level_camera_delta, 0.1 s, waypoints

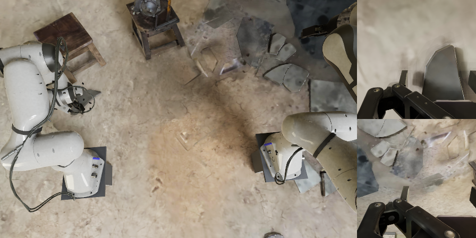R 506 675 566, -5 88 48, -100 -1 -8, 88. L -674 1314 512, -9 97 -21, -89 2 45, 89. Camera 1324, -1 95 32, 100 1 0

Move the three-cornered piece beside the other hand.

L498511506502498501500
